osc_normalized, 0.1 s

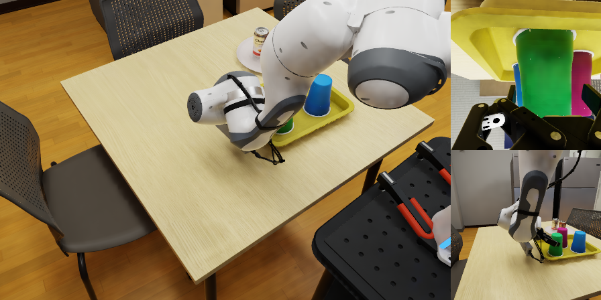R 565 40 78, 0 -86 -51, 100 0 1, 88. Camera 2 669 836, 53 -40 -75, -61 -79 -1

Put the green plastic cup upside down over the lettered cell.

[-0.003, 0.069, 0.120, 0.013, 0.002, 0.000, -1.00]
